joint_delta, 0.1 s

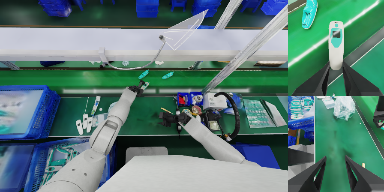R joints 6 -35 35 92 6 -10 42, 367 -78 114, 15 69 -70, 98 -19 3, 52. L joints 23 5 -25 -42 -6 25 23, 665 66 43, 44 -34 -83, -62 -79 0, 31. Torso joints -65. Base. Camera 159 59 963, 44 -2 -90, -2 -100 2

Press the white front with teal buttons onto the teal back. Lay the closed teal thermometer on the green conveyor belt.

R500500500500500500500502 L513487508545504479484490 B500500500
